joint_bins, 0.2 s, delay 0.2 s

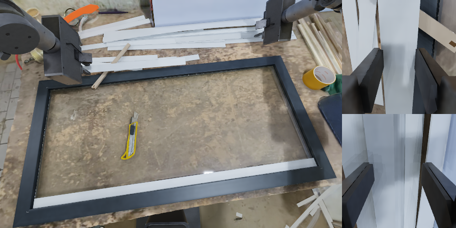R joints 163 -78 -106 -15 27 54 -105, 819 -395 40, 56 5 -83, 82 7 56, 36. L joints -126 -84 137 -92 -18 103 37, 591 273 87, 28 2 -96, -96 -9 -28, 23. Camera 267 -10 525, 33 -1 -94, -1 -100 1

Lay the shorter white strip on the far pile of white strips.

115 129 150 83 108 161 134 113 123 114 138 154 146 103 123 38
